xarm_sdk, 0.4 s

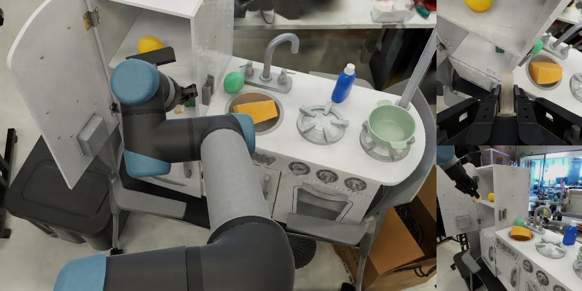R 677 197 317, 56 -12 -82, 14 -96 23, 15. Camera -8 61 1138, 57 3 -82, 6 -100 0
arm.set_servo_cartesian([677.1, 196.6, 316.8, 164.1, -31.2, 17.0])
arm.set_gripper_position(153)

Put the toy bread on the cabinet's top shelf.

arm.set_servo_cartesian([775.5, 215.7, 311.8, 168.4, -45.8, 2.5])
arm.set_gripper_position(1)
